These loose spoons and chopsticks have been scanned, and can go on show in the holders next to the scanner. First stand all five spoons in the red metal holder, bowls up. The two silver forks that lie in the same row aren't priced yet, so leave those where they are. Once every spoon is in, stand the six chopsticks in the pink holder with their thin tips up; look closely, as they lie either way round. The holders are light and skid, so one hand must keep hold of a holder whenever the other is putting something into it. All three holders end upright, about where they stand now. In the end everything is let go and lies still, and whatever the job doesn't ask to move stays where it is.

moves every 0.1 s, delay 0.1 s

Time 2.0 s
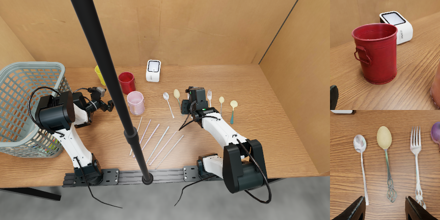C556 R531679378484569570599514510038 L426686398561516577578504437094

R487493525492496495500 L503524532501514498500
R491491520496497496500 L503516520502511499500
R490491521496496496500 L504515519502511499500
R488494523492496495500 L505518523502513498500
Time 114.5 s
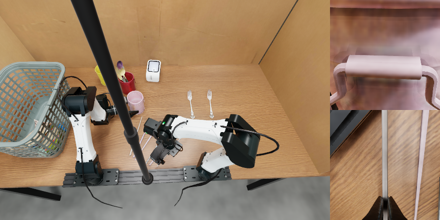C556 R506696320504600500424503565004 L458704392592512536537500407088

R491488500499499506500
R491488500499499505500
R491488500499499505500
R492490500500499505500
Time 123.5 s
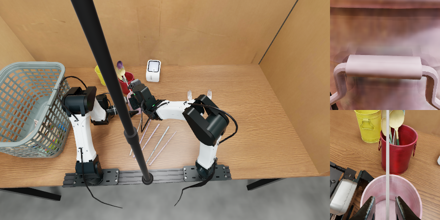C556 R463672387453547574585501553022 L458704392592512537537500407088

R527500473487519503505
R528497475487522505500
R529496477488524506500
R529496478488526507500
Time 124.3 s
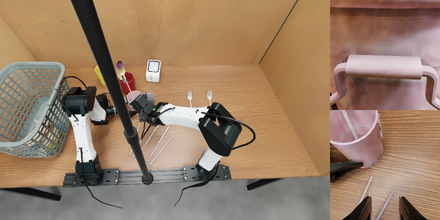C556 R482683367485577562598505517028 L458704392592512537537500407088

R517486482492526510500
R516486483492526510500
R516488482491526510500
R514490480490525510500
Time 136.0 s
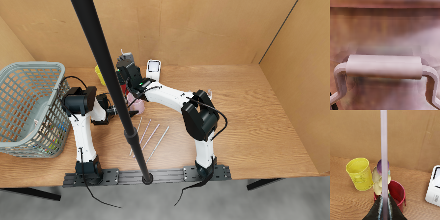C556 R454643403464531588593506536004 L458704392592512537537499407088

R507571492497497491497
R508565491496498492497
R507559491495498493497
R506551492496498494497
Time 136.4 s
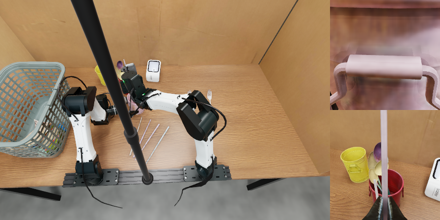C556 R456656401464531588593503537004 L458704392592512537537499407088

R505546492496498495497
R504544492496498494497
R503540493496498495497
R502536493497498495497
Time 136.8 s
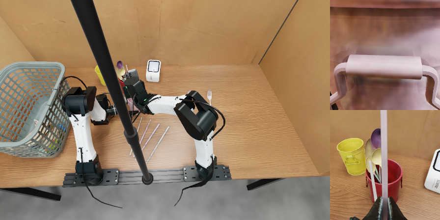C556 R458663400464531588593502537004 L458704392592512537537499407088

R502534493497498495497
R502534492497498495497
R502535493496498495497
R503536493496499494497
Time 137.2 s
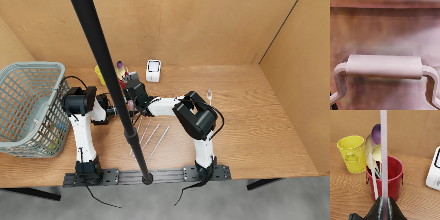C556 R458666399463531588592502538004 L458704392592512537537499407088

R503535494496499494497
R503531494497499495497
R503527495497499495497
R503525496497499495497
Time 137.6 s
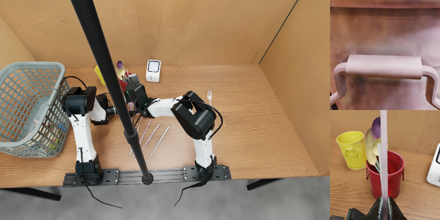C556 R458668398463531587592502538004 L458704392592512537537499407088

R503525496497499495497
R503525496497499495497
R503521496497499496497
R501512498
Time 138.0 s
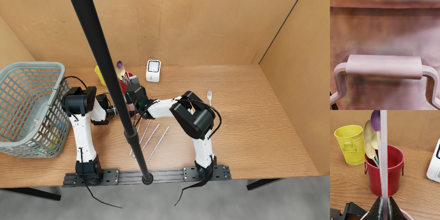C556 R459672398464534587592500538004 L458704392592512537537499407088

R500503499
hold
hold
R499500500500500500517
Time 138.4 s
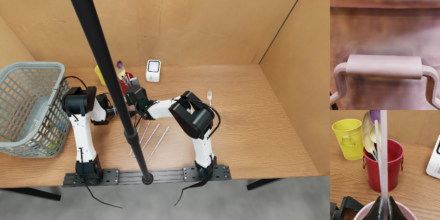C556 R459674397464535586592499539004 L458704392592512537537499407088

R500500500500500500517
R499500500500500500511
hold
hold
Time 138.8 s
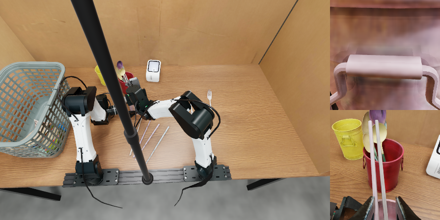C556 R459674397464535586592499539020 L458704392592512537537499407088

hold
R502495494499500500500
R505490488498500499500
R509483477496498498500
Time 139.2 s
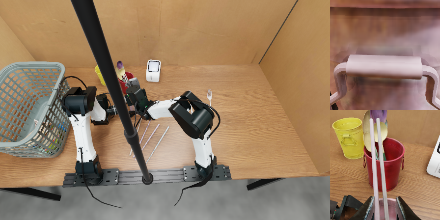C556 R459677396465539585592497539020 L458704392592512537537499407088

R513469469496496498500
R513465470499491498500
R510472473500486497500
R509490475500481492505
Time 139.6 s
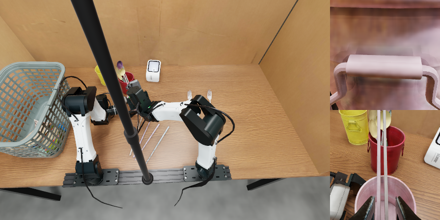C556 R463671388462544581589494545020 L458704392592512537537499407088

R509500475499478489505
R508501476500477488500
R510497478501476489500
R510496479501476489500
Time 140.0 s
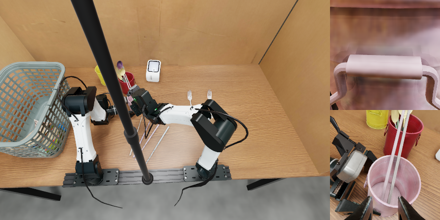C556 R466674379452552570576485563024 L458704392592512537537499407088

R510496478501476489500
R509497478501476489500
R509497478501475490500
R510497478502475490506
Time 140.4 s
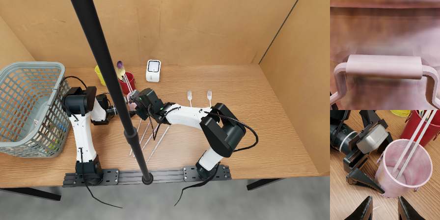C556 R469676372445561556556478580024 L458704392592512537537499407088

R510497477502475490506
R509498477502475490500
R509497478502475491500
R509496479502475491500
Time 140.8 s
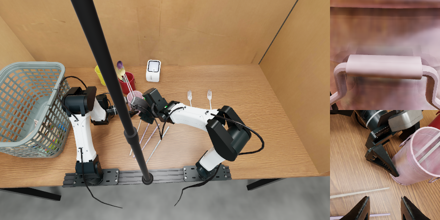C556 R473680363442572538527474592030 L458704392592512537537499407088

R508493480502475492500
R506489482503475493500
R503484485505475495500
R502482487505475496500
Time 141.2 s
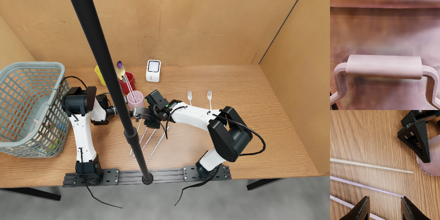C556 R477685354447582520499476597030 L458704392592512537537499407088

R502483487505476495500
R503484487505476495500
R502486487505476495500
R502489486504475494500
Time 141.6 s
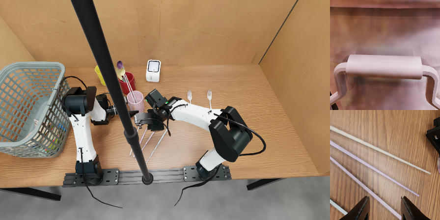C556 R480685348453588508477479595030 L458704392592512537537499407088

R501492486503475493500
R500494484502474493500
R501496483502474493500
R502496484502475493500
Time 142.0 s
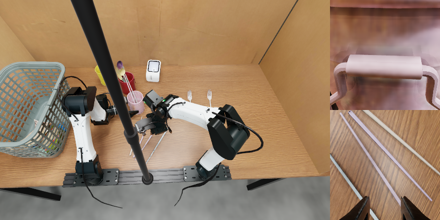C556 R484687341463593496452485586030 L458704392592512537537499407088

R502496485503475493500
R503496487503477492500
R503496489503479493500
R502496494504483495500
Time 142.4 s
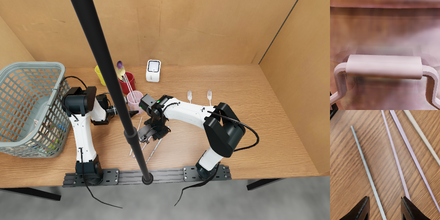C556 R486689334476596486430493571030 L458704392592512537537499407088

R501496497504486496500
R501495498503488496500
R500495498503490496500
R500495499503491497500
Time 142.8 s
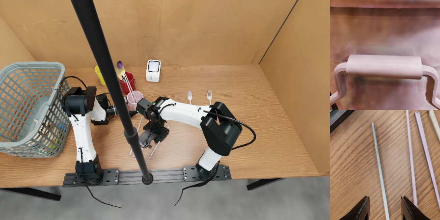C556 R487690330485597483420498560030 L458704392592512537537499407088

R499494500503492498500
R500494500502493498500
R500494499502493498500
R498493501502495499500
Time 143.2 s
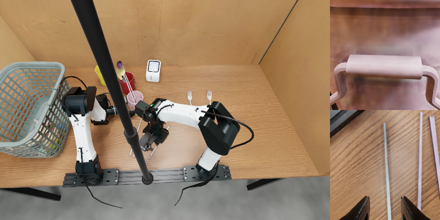C556 R488691328490598482415501553030 L458704392592512537537499407088

R497493503503497500500
R497492505503498501500
R497492505
R497492505
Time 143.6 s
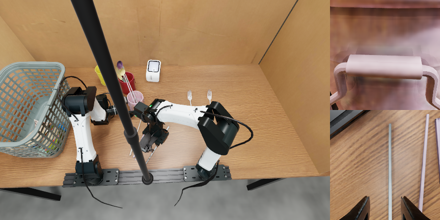C556 R489691327492598482413502550030 L458704392592512537537499407088

R497492505
R497494504
R498496503
R499497501
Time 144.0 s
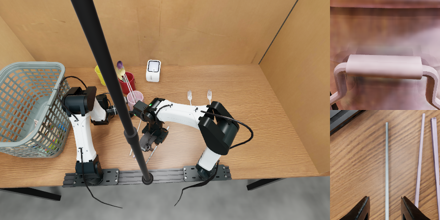C556 R488690328491598483413501549030 L458704392592512537537499407088

R500498500
hold
hold
R500507501502501499500
R501515502505501497500
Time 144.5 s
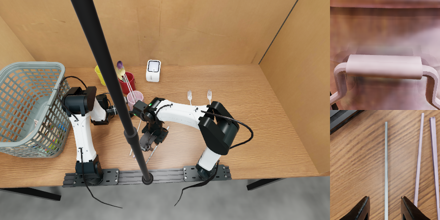C556 R488689328492598484413501549030 L458704392592512537537499407088

R504529501507501494500
R509540499507502491500
R514544498506503489500
R515535497504503490500
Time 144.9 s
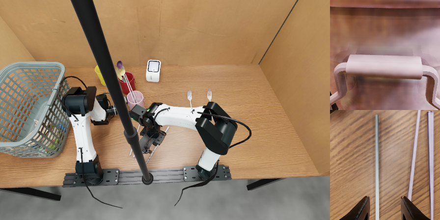C556 R485695330492599493412496547030 L458704392592512537537499407088

R514529497503503492500
R512527497501503494500
R512528496500503494500
R513526495499503494500
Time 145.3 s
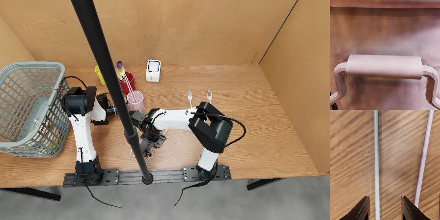C556 R486702330495600498412497547030 L458704392592512537537499407088

R512523495499503495500
R512521495499502495500
R512520494499502495500
R512520493499502495500
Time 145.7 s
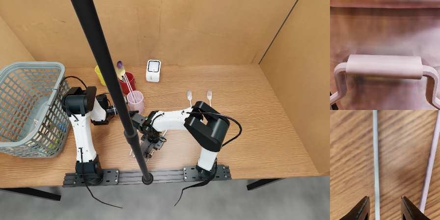C556 R486706330496600499412497548030 L458704392592512537537499407088

R511520493498502496500
R511517494498502496500
R512515494498502495500
R511513494498502496500
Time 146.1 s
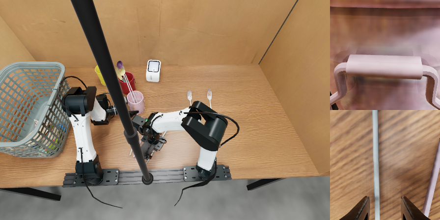C556 R486708330496600499412497548030 L458704392592512537537499407088

R511512494498502496500
R511511494498502496500
R511511494498502496500
R509509495498502497500
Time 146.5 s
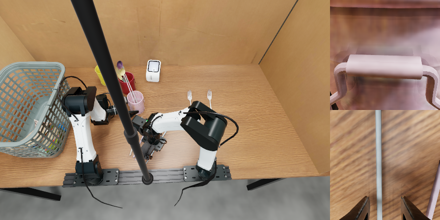C556 R487710330498600499412499548030 L458704392592512537537499407088

R505505497
R502502499
hold
hold
